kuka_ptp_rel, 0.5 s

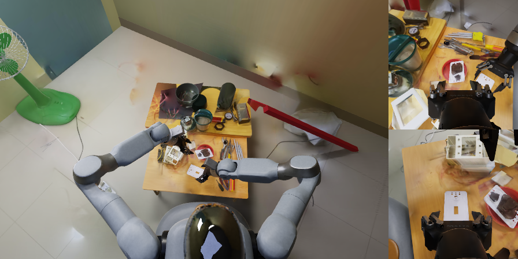R joints 10 52 -85 104 77 -30 10, 412 14 14, 21 46 -86, 91 -42 -1, 84. L joints -25 -47 77 -90 -57 33 37, 519 53 142, 9 -50 -86, -98 -20 1, 66. Camera -20 40 1352, 48 0 -88, -2 -100 -1

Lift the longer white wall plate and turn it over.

R: PTP_REL {A1 2.07, A2 1.40, A3 -2.98, A4 -0.52, A5 2.12, A6 1.99, A7 0.63}
R: GRIP(34.6)
L: PTP_REL {A1 -1.51, A2 -0.45, A3 2.18, A4 0.19, A5 -1.26, A6 -0.93, A7 -0.55}
L: GRIP(64.7)
